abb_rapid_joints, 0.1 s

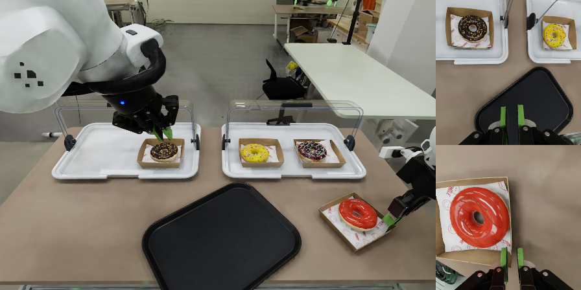R joints 7 -30 -24 -164 4 132 -37, 319 -451 40, -2 24 -97, 39 -89 -23, 16. L joints -21 -36 -15 -142 -10 135 -33, 378 105 266, 35 -26 -90, 2 -96 28, 16. Camera -44 -3 566, 78 -1 -62, -1 -100 1
T_ROB_R: MoveAbsJ [7.3,-30.3,-24.3,-163.9,3.9,131.7,-37.1], vmax, fine, tool0;
T_ROB_R: g_MoveTo 16.2;
T_ROB_L: MoveAbsJ [-21.2,-35.6,-14.9,-141.5,-10.3,134.7,-32.8], vmax, fine, tool0;
T_ROB_L: g_MoveTo 16.5;

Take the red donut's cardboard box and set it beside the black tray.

T_ROB_R: MoveAbsJ [4.8,-35.6,-23.2,-160.3,1.5,122.6,-35.5], vmax, fine, tool0;
T_ROB_R: g_MoveTo 16.3;
T_ROB_L: g_MoveTo 15.9;
